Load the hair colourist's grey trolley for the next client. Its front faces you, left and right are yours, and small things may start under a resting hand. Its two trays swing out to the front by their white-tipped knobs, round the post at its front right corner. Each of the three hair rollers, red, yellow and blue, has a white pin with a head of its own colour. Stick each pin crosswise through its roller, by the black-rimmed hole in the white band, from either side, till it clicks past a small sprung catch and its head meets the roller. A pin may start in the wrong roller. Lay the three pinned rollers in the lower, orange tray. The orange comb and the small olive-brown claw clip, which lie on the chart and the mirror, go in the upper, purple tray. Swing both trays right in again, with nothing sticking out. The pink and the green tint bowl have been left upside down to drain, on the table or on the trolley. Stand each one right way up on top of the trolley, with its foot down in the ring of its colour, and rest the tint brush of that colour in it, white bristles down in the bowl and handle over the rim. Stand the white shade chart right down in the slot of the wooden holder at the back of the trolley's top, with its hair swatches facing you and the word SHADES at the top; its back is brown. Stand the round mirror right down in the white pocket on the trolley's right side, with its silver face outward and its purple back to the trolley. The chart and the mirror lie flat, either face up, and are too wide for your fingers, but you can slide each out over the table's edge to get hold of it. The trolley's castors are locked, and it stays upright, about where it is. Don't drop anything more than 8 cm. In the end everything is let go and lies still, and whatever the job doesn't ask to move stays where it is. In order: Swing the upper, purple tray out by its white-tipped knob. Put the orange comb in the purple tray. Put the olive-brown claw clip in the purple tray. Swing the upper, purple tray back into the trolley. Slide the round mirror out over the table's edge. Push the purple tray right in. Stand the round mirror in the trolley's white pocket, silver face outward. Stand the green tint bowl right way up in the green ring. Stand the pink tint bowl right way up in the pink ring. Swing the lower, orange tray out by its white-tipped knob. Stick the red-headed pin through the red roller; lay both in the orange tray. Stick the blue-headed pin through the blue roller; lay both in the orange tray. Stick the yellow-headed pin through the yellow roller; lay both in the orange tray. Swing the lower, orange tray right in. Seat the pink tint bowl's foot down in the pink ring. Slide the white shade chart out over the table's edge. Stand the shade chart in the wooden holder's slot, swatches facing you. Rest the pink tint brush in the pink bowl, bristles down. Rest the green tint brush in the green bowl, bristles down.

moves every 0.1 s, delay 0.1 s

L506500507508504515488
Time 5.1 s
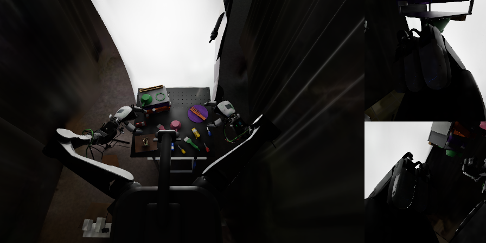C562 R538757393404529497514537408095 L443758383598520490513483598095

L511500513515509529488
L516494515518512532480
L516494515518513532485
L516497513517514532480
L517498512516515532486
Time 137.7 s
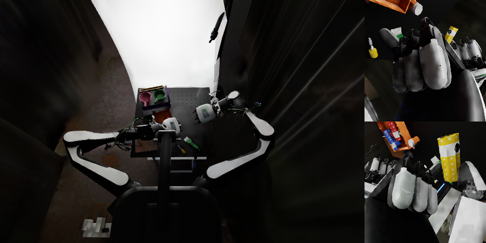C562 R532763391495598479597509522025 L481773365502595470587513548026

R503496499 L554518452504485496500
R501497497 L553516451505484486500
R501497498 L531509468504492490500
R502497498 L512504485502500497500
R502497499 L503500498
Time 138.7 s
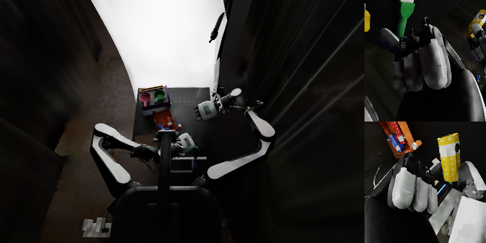C562 R533763390496597478597509523025 L499780348517595475577503564026

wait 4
L502508500
L504515501
L504518500
L504516499
L504512499500501500500
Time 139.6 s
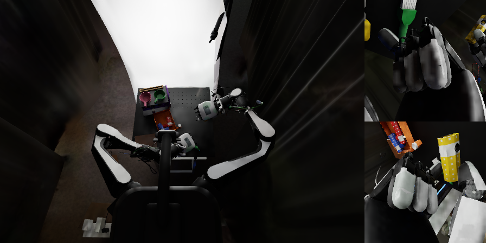C562 R533763390496597478597509523025 L500785350517596476576502565026

L504509499
L503508498
L502507499
L502507498500501500495
L501508498500501500495
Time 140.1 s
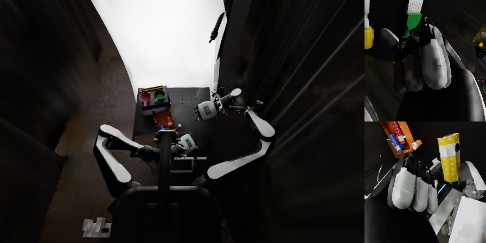C562 R533763390496597478597509523025 L501788350517596477577502564026

L501506498
L500504498499500501475
L500505498499500501475
L500503499500500500487
L499503498499500500491
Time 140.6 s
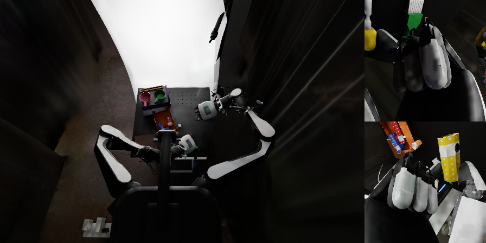C562 R533763390496597478597509523025 L501789350517596478577501563013

L499503498499500501491
L499502498499500501491
L499502498
L499502498
L499502499
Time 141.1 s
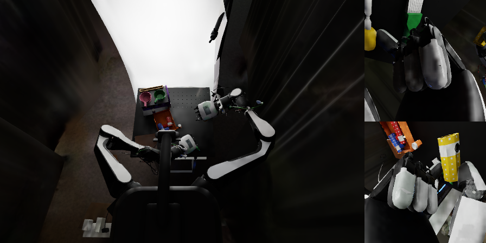C562 R533763390496597478597509523025 L501789351517596478577501563013

L499502499
L499502499
L499501499
L499501499
L499502499
hold
L498483505500498500491
L496464510500496500491
L490463532502490501491
L487467552505486500491
L480474562505482500491
L476475565506480500491
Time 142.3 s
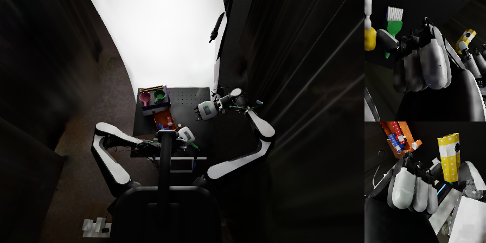C562 R533763390496597478597509523025 L496779362518595476566506575013

L475473563505479499491
L476470561504478498491
R480494489511494503490 L475469560501475497491
R459488477522487507490 L475469560500472496491
R449483466526483508490 L480471553495468495491
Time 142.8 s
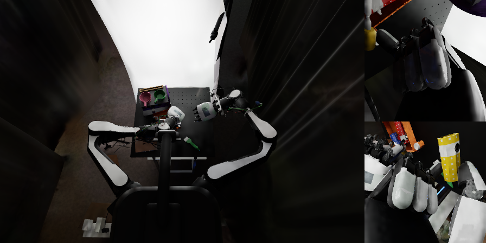C562 R526761387493599493594509533025 L483769388528595484532506595013

R450482466526484508490 L485474545491465495491
R452482468527484508490 L502480525484467495491
R452483468527485507490 L515484509479470495491
R451483468526485507490 L529481493474474493491
R450483468526484507490 L536475485472477491491
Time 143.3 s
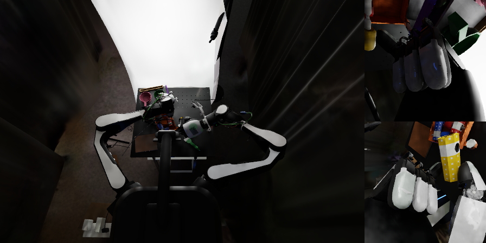C562 R500751371472590535578500562025 L482763396548584474480539590013

R470491479515490504490 L540464482472482488491
R489498491504497501490 L541457481473486486491
L538453485478489484491
R500500502 L534453489483491484491
L513469488491495490491
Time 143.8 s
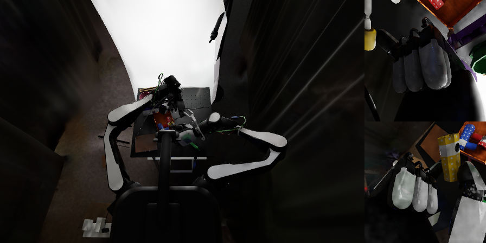C562 R492749365465583543573495569025 L501745387575551457478580556013

L493486485496498495491
L487495490
L489499498
L494498503
L497498502
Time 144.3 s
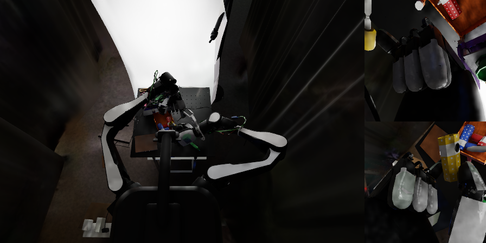C562 R492749365465583543573495568025 L500741383578544456481584551013

L498498502503500501491
L498498502
L498498502
L498499501
hold
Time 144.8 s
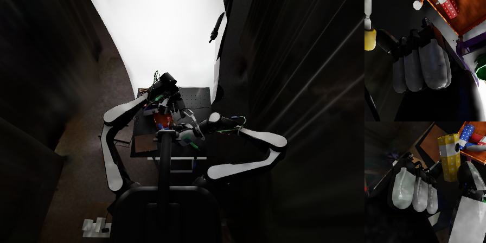C562 R492749365465583543573495568025 L500742383578545457481583552013

hold
hold
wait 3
L496499499501498498491
L493499498502496495491
L490501496502497497491
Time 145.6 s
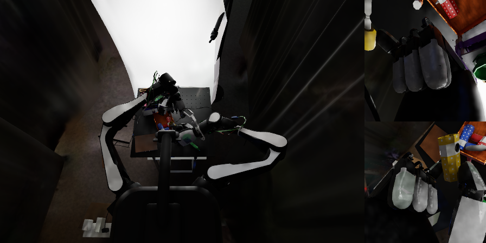C562 R492749365465583543573495568025 L499741382580544460482582553013

L490502496
L493502496
L494502495
L494502495
L493502496
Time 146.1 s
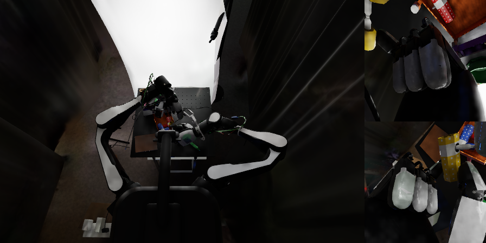C562 R492749365465583543573495568025 L496742380581544461482582554013

L496502497
L498502499
L499501499
hold
L494502496
L490503492
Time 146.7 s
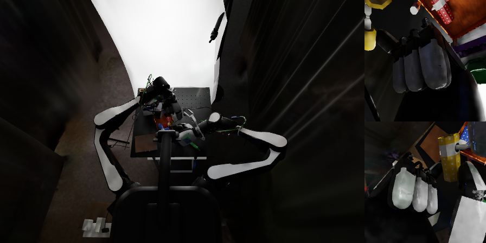C562 R492749365465583543573495569025 L495742380581544462482582555013

L487504490
L486505490
L485505489
R501500502 L484505489
R501500502 L484505489
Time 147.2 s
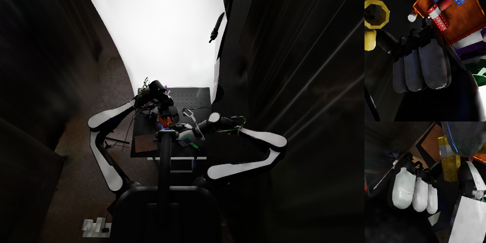C562 R492748364464583542572495570025 L491743376583543463483581556013

R502501503 L484506489
R503501505 L484506490498501502491
R504501506 L488505493497501503491
R504500506 L490505495497501504491
R505500507 L493504497498501504491
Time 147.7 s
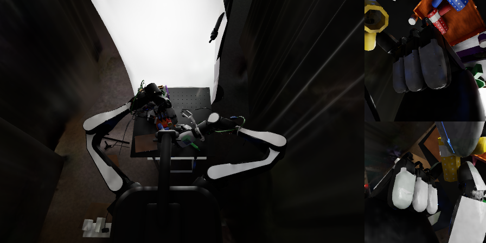C562 R491748363463583542570496571025 L489743374584541464485581556013

R505501507 L495504499498501504491
R504501505 L499502501498501503491
R504500504 L500502501498502503491
R503500503 L501501501498501502491
R501501502
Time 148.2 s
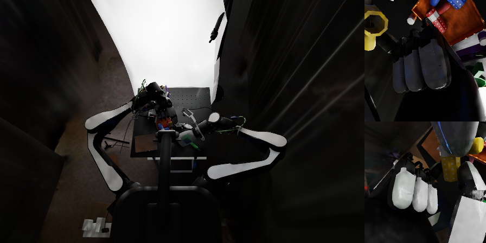C562 R492748365464583543572495569025 L490743375583542463484581556013

R500501500 L498501497
L497502496
L497502496
L497502497
L497501497
L498501497
L498501498
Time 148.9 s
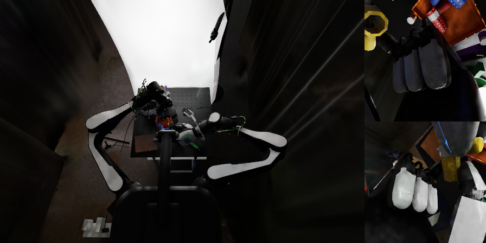C562 R492748365464583543572495569025 L490743375582543463483582555013

L498501499
L498501499
hold
L499500500500500501531
L499500500500500501531
L504496509502503500521
R498498497 L513491520505505497514
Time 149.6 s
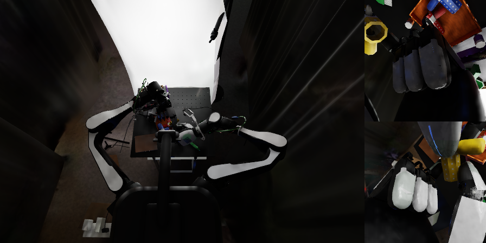C562 R493749366466583544573494568025 L488744374580544459482582554028

R497498496 L488492515509512495509
R496498494 L461494505513518493506
R484507510490508501490 L444499500514518493505
R473516526481518500490 L439505500514516493500
R463519535478522500490 L441509499514517492500
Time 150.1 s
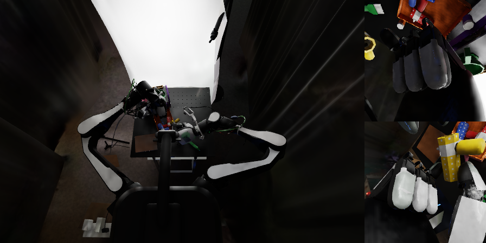C562 R491753371474590536582501557025 L469744375565550442506572569033

R458518535478521501490 L442511499514517491500
R456518533478520501490 L444515498514515491500
R456518533478520501490 L445518497513514492500
R455518534478521501490 L444522496512514493500
R455518535478521501490 L444524497512514492500
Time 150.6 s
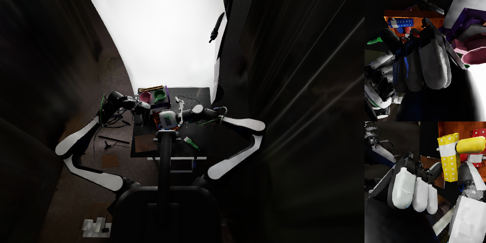C562 R476763389485599504598514513025 L441752372545559433541553574033

R467510520488511501490 L445527497512513492500
R479502505 L447529497511511492500
R489499495500497500490 L467517500506502495500
R494499496 L487504502501494498500
R496499497 L500498506502496499500
